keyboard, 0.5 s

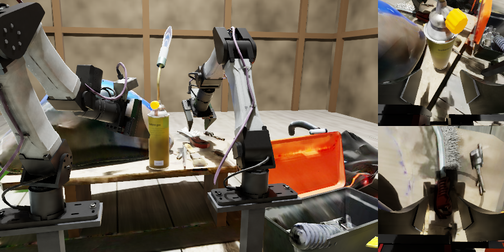R 36 266 1167, -21 76 62, 94 0 33, 67. L -151 206 842, 68 32 66, 69 -1 -72, 87. Camera 336, 0 22 98, 100 -1 0

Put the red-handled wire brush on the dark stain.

R> f2
